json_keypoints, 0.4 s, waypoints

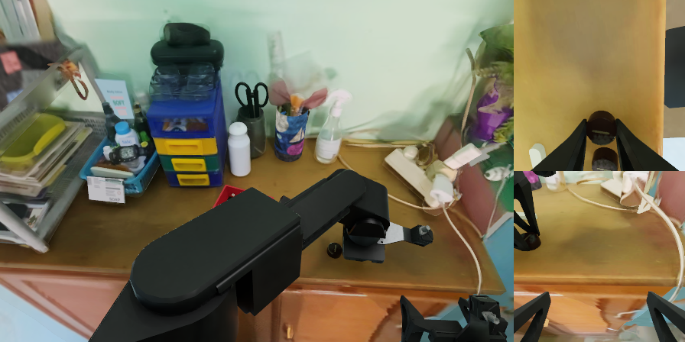R 437 -240 14, 92 -2 -39, -2 -100 0, 99. L 537 -132 17, 11 -18 -98, -97 17 -14, 28. Camera 240 63 550, 69 2 -72, 2 -100 -1
{"right": {"points": [326.2, -237.6, 60.5, 437.9, -180.2, 14.0, 435.5, -299.3, 13.7]}, "left": {"points": [523.8, -110.2, 133.9, 513.4, -128.0, 13.2, 560.6, -136.5, 20.1]}}

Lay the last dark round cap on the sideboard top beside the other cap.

{"left": {"points": [523.0, -110.0, 134.3, 505.1, -127.8, 12.7, 567.3, -138.3, 21.8]}}
